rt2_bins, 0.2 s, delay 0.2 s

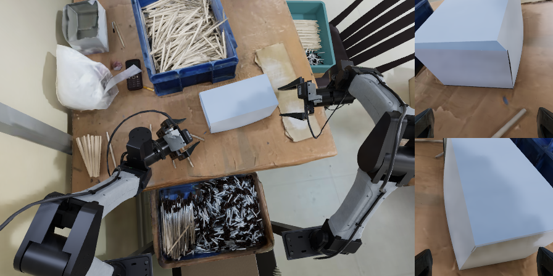R 439 -279 92, 20 89 -41, 96 -9 26, 83. L 389 39 66, 47 -80 -36, -88 -39 -28, 84. Camera 150 12 760, 29 -4 -96, -15 -99 0

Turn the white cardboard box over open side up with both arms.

0 130 127 118 127 126 127 38 130 123 124 128 127 128 37
